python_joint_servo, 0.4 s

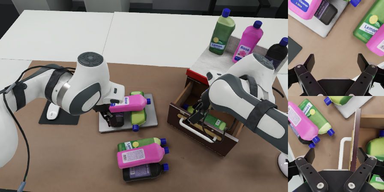R joints 14 -19 5 -133 30 122 -55, 429 -152 234, 1 43 -90, 88 -43 -20, 88. L joints -17 -19 -15 -131 0 113 14, 403 200 211, 4 7 -100, -68 -73 -8, 88. Camera -4 -7 924, 60 6 -80, 8 -100 -1
right.servo_j([0.247, -0.331, 0.084, -2.320, 0.526, 2.122, -0.968])
right.gripper.move(0.088)
left.servo_j([-0.298, -0.340, -0.269, -2.283, -0.002, 1.970, 0.253])
left.gripper.move(0.088)

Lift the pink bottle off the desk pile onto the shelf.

right.servo_j([0.362, -0.389, 0.090, -2.455, 0.705, 2.246, -1.218])
left.servo_j([-0.376, -0.391, -0.314, -2.364, -0.021, 2.035, 0.303])
